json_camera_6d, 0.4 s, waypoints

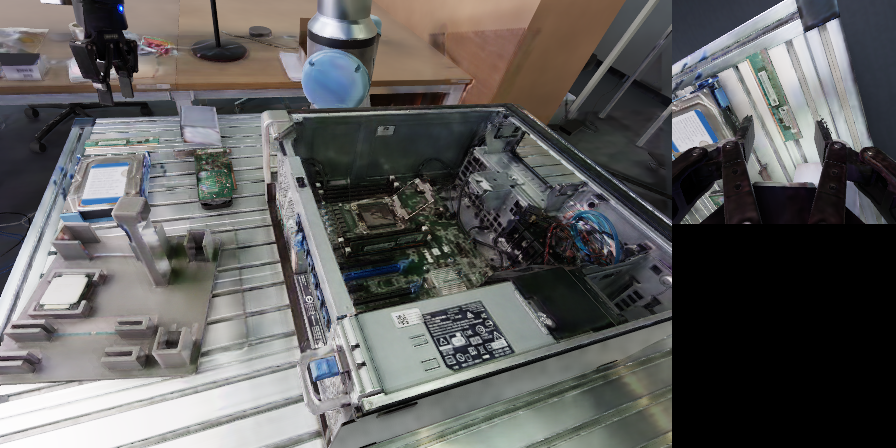R -421 -246 627, -15 83 53, 7 -53 85, 56. Camera 418, 12 -68 -72
{"arm": {"position": [-0.421, -0.246, 0.627], "rotation": [-0.987, -0.161, -0.018, 0.070, -0.527, 0.847], "gripper": 0.056}}

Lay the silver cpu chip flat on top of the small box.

{"arm": {"position": [-0.430, -0.167, 0.546], "rotation": [-0.855, -0.372, 0.361, 0.511, -0.489, 0.707], "gripper": 0.057}}
